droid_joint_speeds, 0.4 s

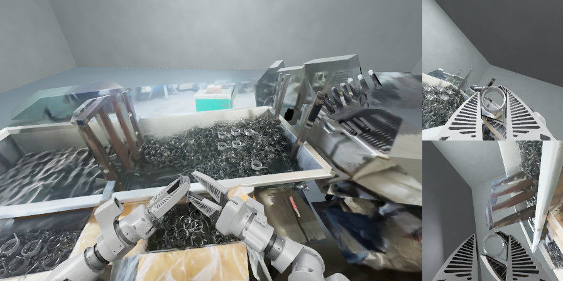R joints -84 3 3 -117 117 -59 -11, 383 76 371, 58 80 16, -19 33 -92, 65. L joints 91 28 -6 -112 -61 -4 -58, 378 108 377, 59 -74 31, -76 -40 51, 52. Base. Camera 54 26 776, 81 -1 -59, -1 -100 0

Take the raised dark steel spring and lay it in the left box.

[0.29, -0.50, 0.27, 0.16, -0.10, -0.11, 0.23, 0.45, 0.42, 0.12, -0.49, -0.02, -0.10, -0.01, -0.01, 0.90, 0.000, 0.000, -0.002]
